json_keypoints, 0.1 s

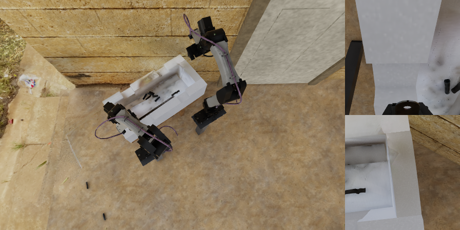R 270 -261 749, 45 -3 -89, -4 -100 1, 87. L 162 210 568, 4 -31 -95, 100 8 2, 11. Camera -211 201 1585, 27 -17 -95, -54 -84 0
{"right": {"points": [216.0, -257.3, 856.1, 271.9, -207.2, 748.3, 267.3, -314.0, 749.3]}, "left": {"points": [157.0, 247.3, 682.2, 177.7, 211.6, 568.5, 147.0, 209.2, 567.8]}}

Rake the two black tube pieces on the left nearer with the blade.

{"right": {"points": [216.1, -257.1, 856.2, 271.9, -206.7, 748.3, 267.2, -314.1, 749.3]}, "left": {"points": [148.7, 277.8, 698.4, 159.0, 244.9, 583.0, 139.0, 245.1, 582.9]}}
